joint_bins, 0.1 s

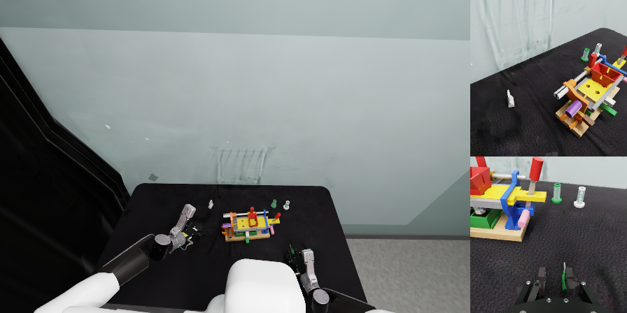R joints 21 68 -81 -113 54 -22 -39, 398 -222 65, 90 24 -35, 26 -97 1, 25. L joints -83 89 106 -123 -79 18 4, 434 230 181, 66 -43 -62, -55 -84 0, 0. Camera -79 65 1197, 70 2 -71, 5 -100 3

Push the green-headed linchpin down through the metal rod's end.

126 128 127 132 124 123 127 95 128 128 128 128 128 128 128 0
